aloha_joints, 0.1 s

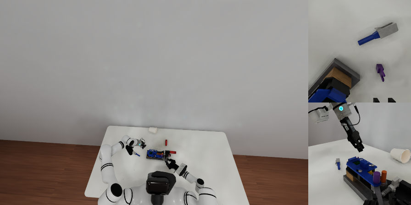R joints -15 105 -121 -81 124 30 -117, 305 -86 102, 61 68 -41, 75 -66 0, 25. L joints -58 -81 153 64 -92 -37 198, 455 144 100, 30 -39 -87, 81 58 1, 21. Camera -51 22 1338, 66 3 -75, 4 -100 0
[-1.014, -1.412, 2.664, 1.110, -1.614, -0.638, 3.464, 0.35, -0.256, 1.829, -2.118, -1.413, 2.169, 0.518, -2.044, 0.40]

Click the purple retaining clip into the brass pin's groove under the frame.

[-0.989, -1.422, 2.629, 1.058, -1.671, -0.655, 3.585, 0.36, -0.256, 1.829, -2.118, -1.413, 2.169, 0.518, -2.044, 0.41]
